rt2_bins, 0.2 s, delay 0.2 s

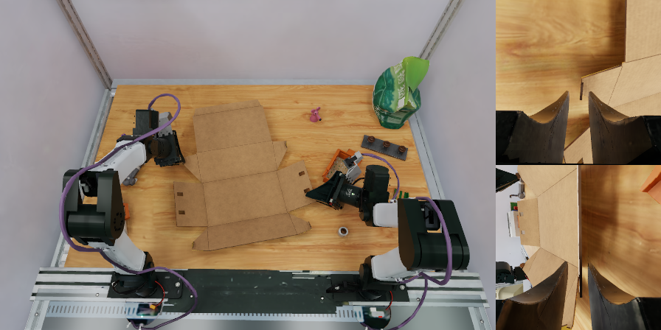R 258 -167 48, 50 77 -39, 8 -50 -86, 23. L 372 248 58, 50 -25 -83, 4 -95 31, 19. Camera -162 10 956, 50 2 -87, 1 -100 -1

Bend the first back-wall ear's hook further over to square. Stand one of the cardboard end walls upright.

0 128 128 128 128 128 128 185 128 128 128 128 128 128 196
